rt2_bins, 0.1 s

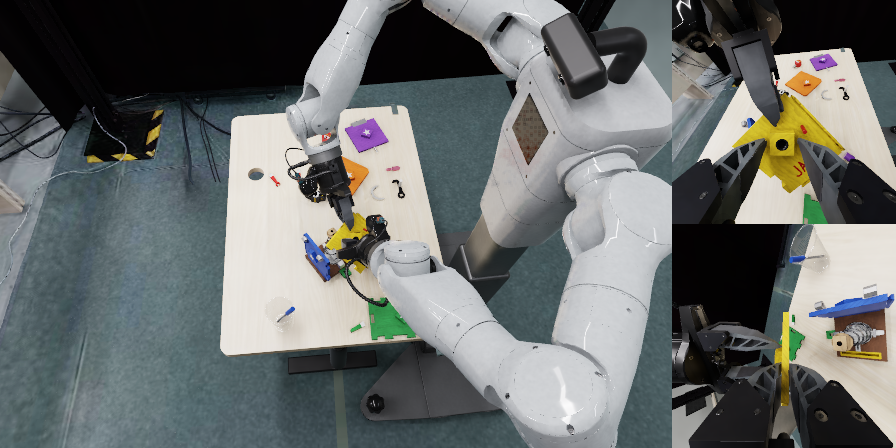R 356 -23 221, -25 66 -71, 25 -66 -71, 8. L 346 15 208, 25 -66 -71, -97 -16 -19, 39. Camera 428 470 1071, -4 -50 -86, -100 9 0

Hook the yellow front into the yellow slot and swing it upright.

0 127 127 127 129 125 131 255 127 129 130 128 128 128 110
